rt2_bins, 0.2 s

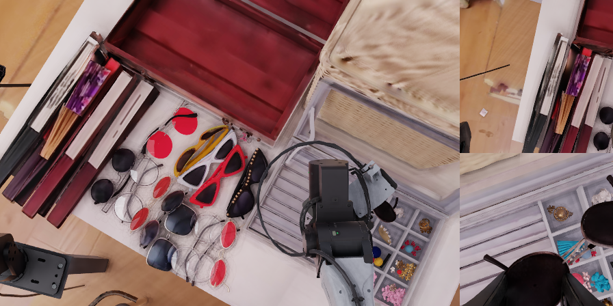R 310 -229 106, 41 -18 -89, -44 -90 -2, 38. L 272 372 317, 51 5 -86, 10 -100 0, 98. Camera 139 -82 1093, 18 7 -98, 35 -94 0

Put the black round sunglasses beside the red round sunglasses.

0 122 142 134 127 133 146 168 128 128 128 128 128 128 0
